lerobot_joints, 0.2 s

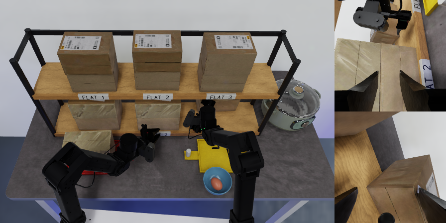R joints 17 112 63 27 9 -65, 535 -182 95, 90 10 -42, 43 -32 84, 89. L joints -37 97 38 49 3 82, 371 13 133, 74 -64 -21, -29 -1 -96, 30. Camera -246 -16 1084, 61 -1 -79, 2 -100 2
{"right_j1.pos": 16.5, "right_j2.pos": 111.9, "right_j3.pos": 63.2, "right_j4.pos": 26.6, "right_j5.pos": 9.0, "right_j6.pos": -65.1, "right_grip.pos": 98, "left_j1.pos": -36.8, "left_j2.pos": 97.0, "left_j3.pos": 38.3, "left_j4.pos": 49.2, "left_j5.pos": 2.6, "left_j6.pos": 82.1, "left_grip.pos": 33}

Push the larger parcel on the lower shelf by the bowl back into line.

{"right_j1.pos": 16.1, "right_j2.pos": 112.5, "right_j3.pos": 64.5, "right_j4.pos": 22.4, "right_j5.pos": 8.1, "right_j6.pos": -65.2, "right_grip.pos": 97, "left_j1.pos": -36.8, "left_j2.pos": 97.0, "left_j3.pos": 38.3, "left_j4.pos": 49.2, "left_j5.pos": 2.6, "left_j6.pos": 82.1, "left_grip.pos": 33}
